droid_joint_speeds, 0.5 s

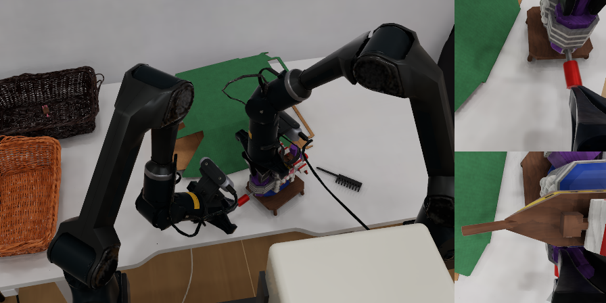R joints 49 118 -66 -4 41 112, 235 -39 117, 0 0 -100, -87 -49 0, 17. L joints -42 135 -23 15 -69 7, 200 32 66, 36 -68 -64, -89 -46 -2, 0. Camera -399 157 989, 63 -12 -77, -19 -98 0

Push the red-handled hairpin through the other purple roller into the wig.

[-0.01, -0.01, 0.01, 0.00, 0.00, -0.01, 1.00, -0.05, 0.03, -0.11, -0.03, -0.01, -0.06, 1.00]
